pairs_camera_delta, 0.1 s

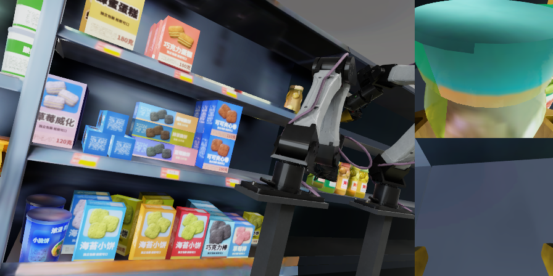R 511 -91 1029, -51 48 72, 86 23 46, 94. L 426 132 969, 22 30 93, 93 22 -30, 62. Camera 91, 23 -97 1

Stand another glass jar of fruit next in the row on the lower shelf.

R: position x=+0 y=+0 z=+0 | L: position x=-13 y=+33 z=-7 rotation rx=-3.9 ry=-0.8 rz=+3.6 grip=-15
